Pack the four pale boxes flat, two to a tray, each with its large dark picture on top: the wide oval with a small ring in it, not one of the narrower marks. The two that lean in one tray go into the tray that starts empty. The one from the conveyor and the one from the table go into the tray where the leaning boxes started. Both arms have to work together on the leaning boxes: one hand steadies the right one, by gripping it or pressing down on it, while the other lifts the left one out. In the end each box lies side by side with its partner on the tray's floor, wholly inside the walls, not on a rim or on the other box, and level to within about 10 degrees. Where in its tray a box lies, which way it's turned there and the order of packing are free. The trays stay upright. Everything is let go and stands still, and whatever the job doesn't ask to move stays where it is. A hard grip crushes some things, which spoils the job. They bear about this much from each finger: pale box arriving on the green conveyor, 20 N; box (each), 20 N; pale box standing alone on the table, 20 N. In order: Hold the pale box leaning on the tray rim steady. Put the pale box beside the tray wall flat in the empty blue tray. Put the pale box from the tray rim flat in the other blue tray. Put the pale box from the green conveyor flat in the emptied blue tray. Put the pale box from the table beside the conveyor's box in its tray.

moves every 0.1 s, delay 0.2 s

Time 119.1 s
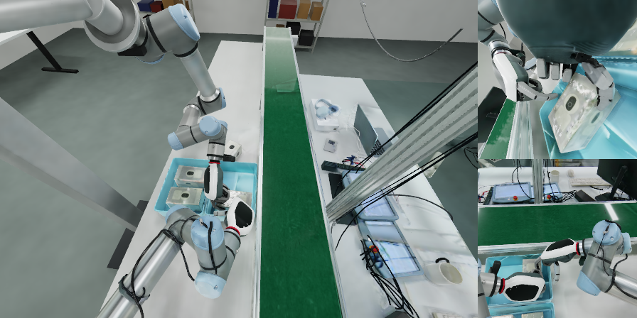C553 R490695321448574542582530549091 L487705340540591492493494400088

R497512501 L500506501
R498507501 L500504501
R499503500 L500503501
L499502501
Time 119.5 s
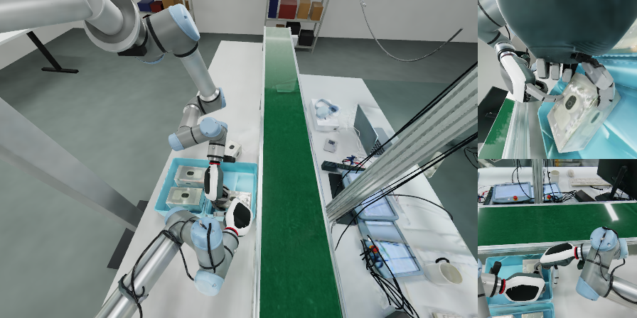C553 R489699321448574542582530549091 L487706340540591491493494400089

hold
hold
hold
hold
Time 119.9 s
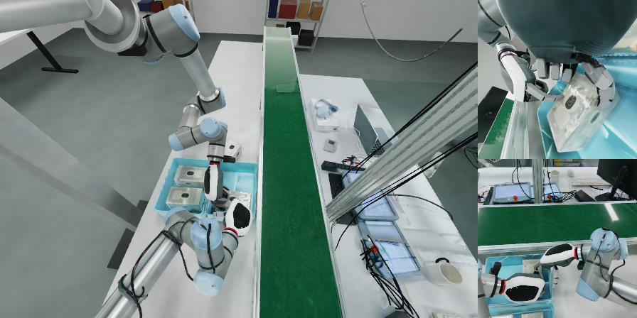C553 R489700321448574542582530549091 L486707340540591492493494400089

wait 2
L500492500
L499485500
L494472500
L489462500
L486460507499498501500
L485461514497495501500
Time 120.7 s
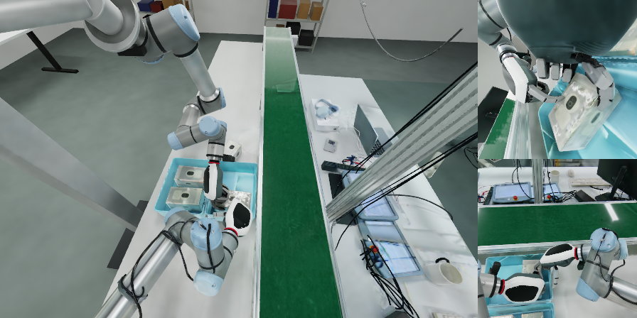C553 R489700321448574542582530549091 L485703340540591492493494400089

R503492497 L488464535492488503500
R505484494 L492468555488481505500
R506470485 L499472579484473508500
R506457477 L504474595481467511500
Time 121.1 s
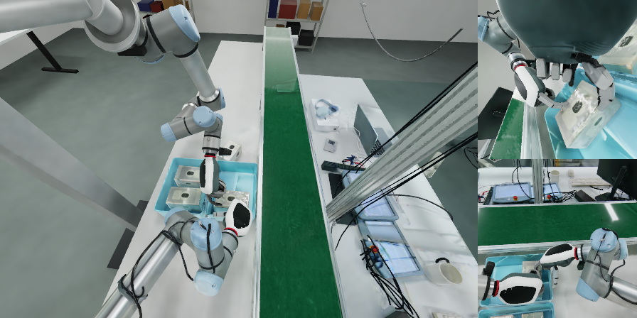C553 R489700321448574542582530549091 L482694345539591491499491400090

R503446459 L508476607480463513500
R499441442 L511478614479460515500
R497442430 L512481617480459516500
R495446424 L514485619481458517500
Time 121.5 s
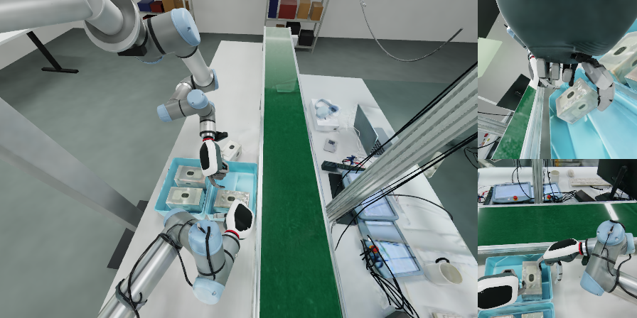C553 R490689314448574542582530549091 L483689369534593487528477407090

R495456433 L513489619483457518500
R496466443 L513493619486456519500
R497477461 L510498608491459517500
R498486476 L508503597496462516500
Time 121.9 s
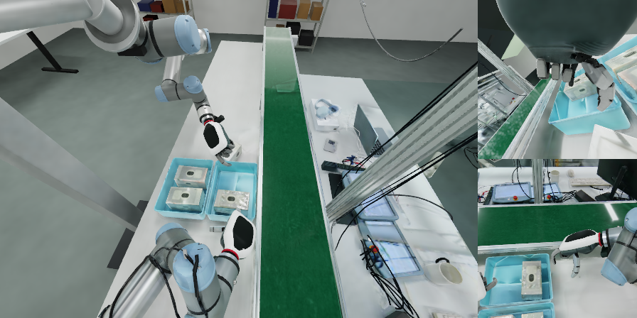C553 R489677297448574542582530549091 L486687398526595483562470427090

R499492487 L505513572500471512500
R500495494 L503521551502478509500
R500497497 L502527531502487505500
R500498499 L501531517501492503500
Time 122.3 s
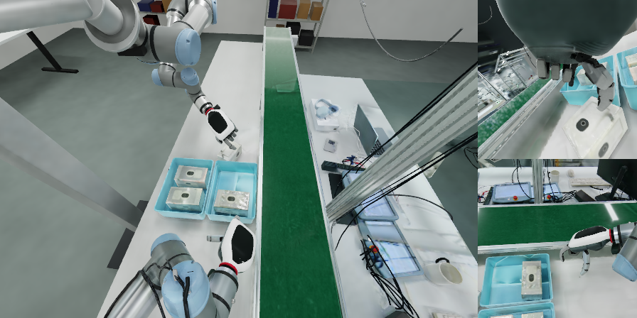C553 R489674291448574542582530549091 L487689419518597487583478450090

L501525509501496501500
L500517503
L500510501
L500505500
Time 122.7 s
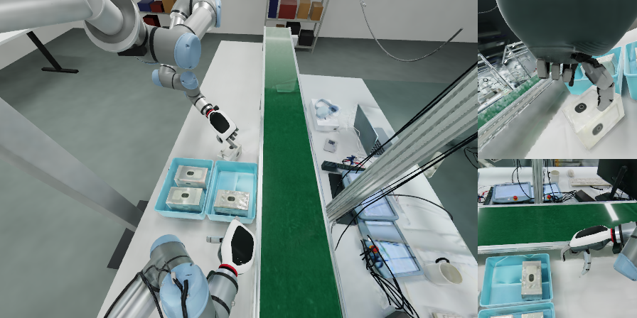C553 R489674291448574542582530549091 L488695423517598489587480455090

L500503500
hold
hold
hold
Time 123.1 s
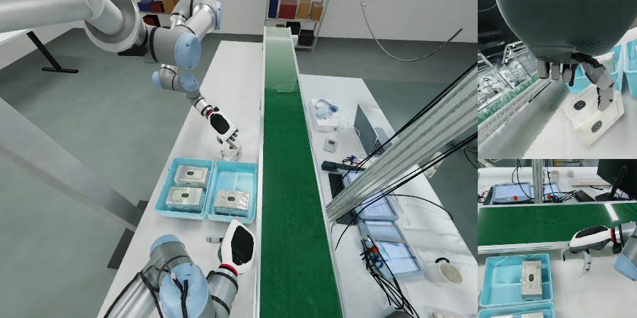C553 R489674291448574542582530549091 L488696424517598490587480455090

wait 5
L499505500499500499500
L499512500498500498500
L499518501
L499523501
L501522500
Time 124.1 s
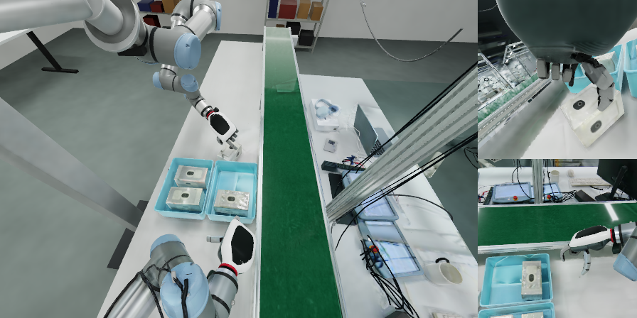C553 R489674291448574542582530549091 L488698423518598488587479455090

L503520497
L506515495501500502500
L509512494502501504500
L508511494505501508500
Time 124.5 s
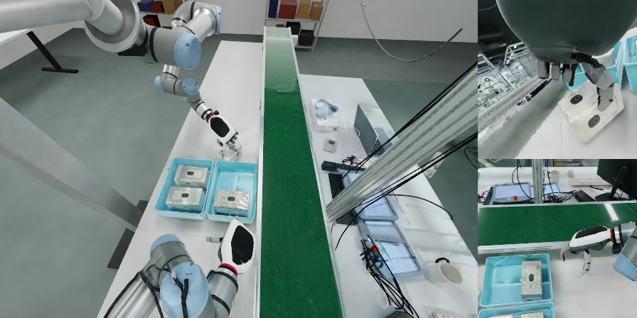C553 R489674291448574542582530549091 L488703423519598488587478455090

L507511496507500512500
L505514497508500513500
L503517498507500513500
L502514499506500511489
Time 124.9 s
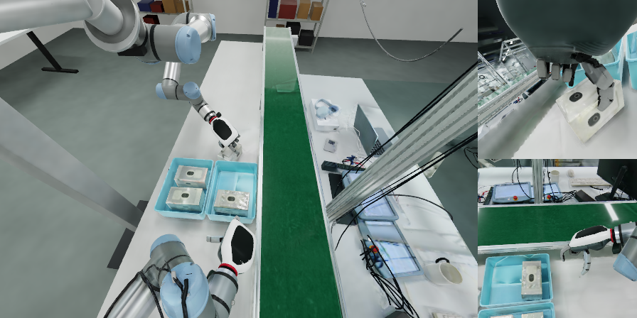C553 R489674291448574542582530549091 L490706422512599492588486454090

L501512499505500509489
L501508500504500506488
L500504500503500504500
L500501500502500502493
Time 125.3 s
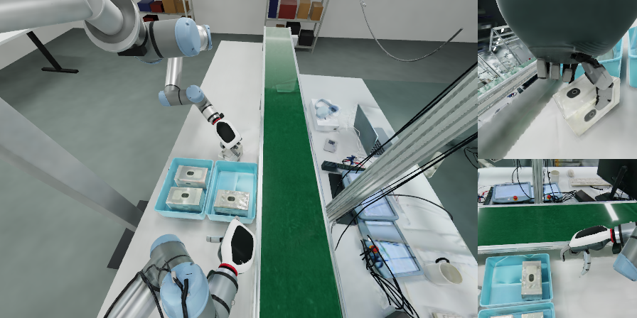C553 R489674291448574542582530549091 L491709422503600497588496453081

hold
L500498500501500501493
L500498500500500501493
L500492500500500500493
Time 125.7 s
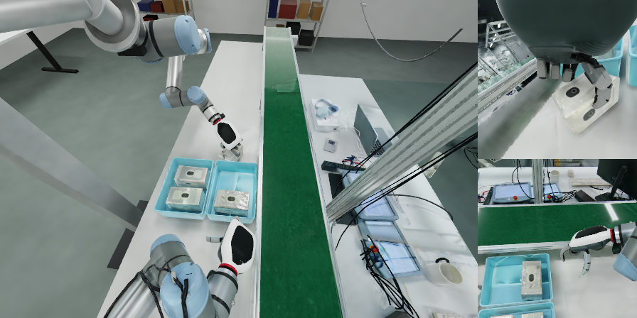C553 R489674291448574542582530549091 L491710422501600498588498453076

L500486499
L500476499
L500467501
L503456509502504499490
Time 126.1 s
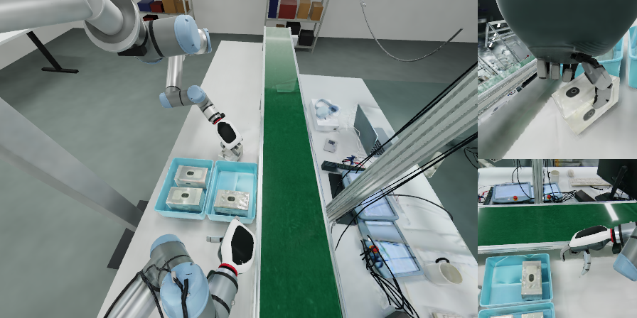C553 R489674291448574542582530549091 L491707421501600498589498453076

L507447516504508499490
L509441515504513498490
L510437511502516498490
L510437495499520498490
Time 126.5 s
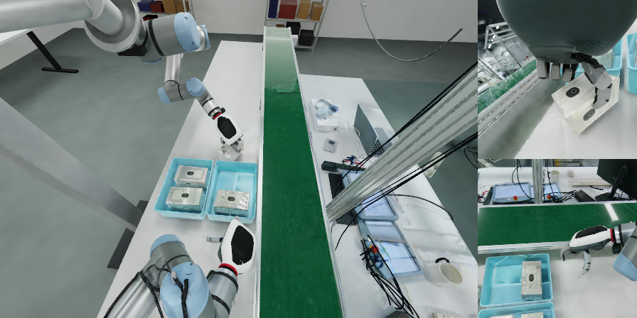C553 R489674291448574542582530549091 L492697423502600500587498450076

L509437481495524497490
L508443456494530497490
L508450438493536496490
L508463418494543495490
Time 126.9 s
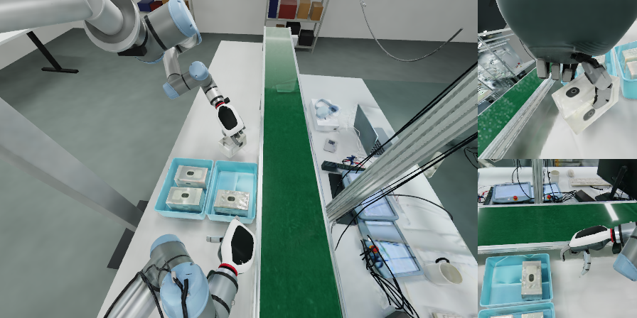C553 R489674291448574542582530549091 L494682421503600498577496436076

L507475405496547494490
L507491402498548494490
L507504402500547495490
L506512419502539496490
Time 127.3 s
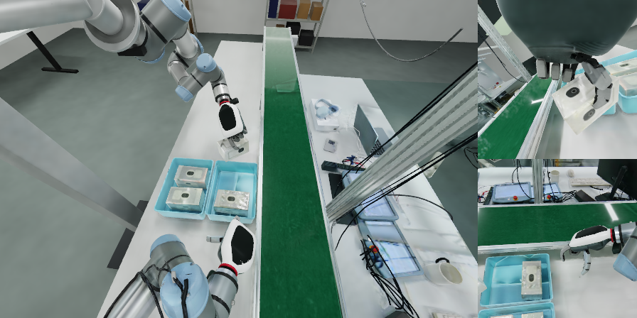C553 R489674291448574542582530549091 L496674401505599491549490414076

L505517436502531497490
L503514458502520498490
L502510475501512499490
L501506487501506500490
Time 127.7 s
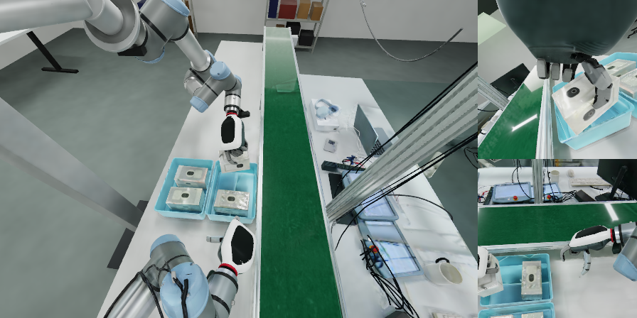C553 R489674291448574542582530549091 L498677382505599491520490402076

L500503493500503500490
L499502496
L499501498
hold
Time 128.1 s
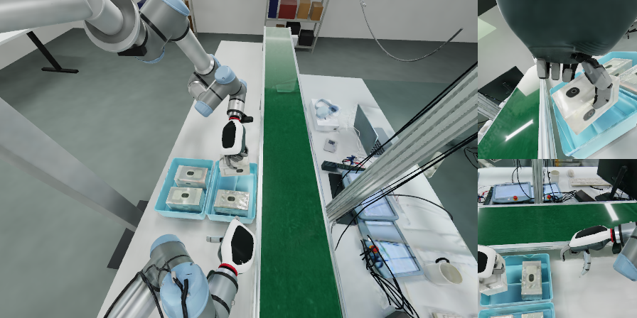C553 R489674291448574542582530549091 L498678379505600491515491402076

hold
hold
hold
hold
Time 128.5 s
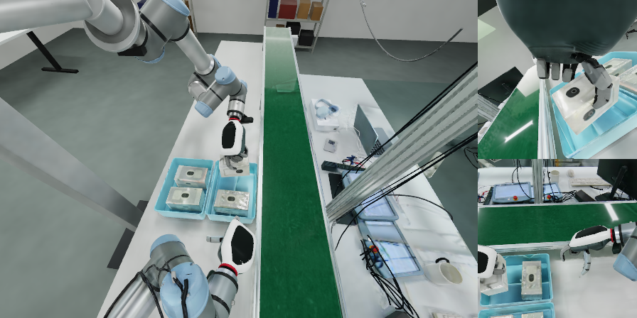C553 R489674291448574542582530549091 L498679379505599491514490401076

hold
L501509496502502501490
L501518492503505501490
L502539485505509502490
L503557479506512503490
L503565479505512503490
L503567481505510503490
L502559487503507502490
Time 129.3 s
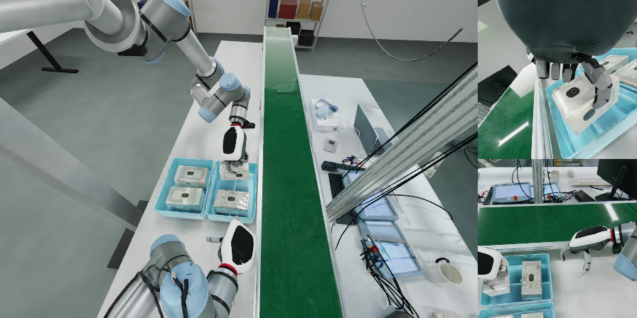C553 R489674291448574542582530549091 L499691375502600495506495400076

L501550492502505501490
L500539495
L500531497
L500521498500501500526
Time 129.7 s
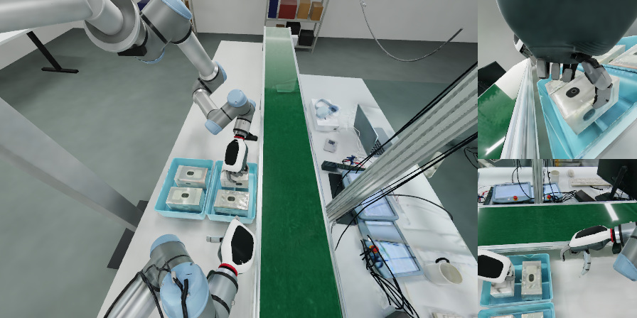C553 R489674291448574542582530549091 L499703373500600497501497400076

L500514499500500500526
L500508500500500500517
L500504500500500500506
L500502500500500500505
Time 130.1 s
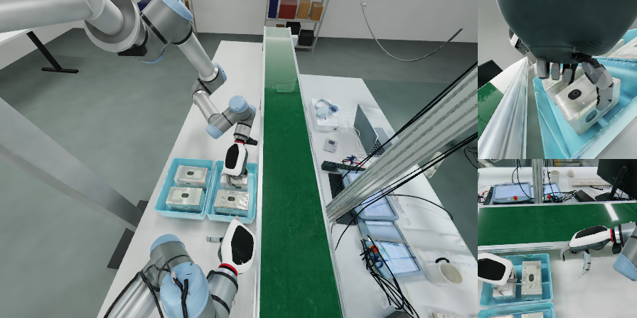C553 R489674291448574542582530549091 L499707372501600497501497400088

L501501500500500500505
L501501500500500500505
hold
hold
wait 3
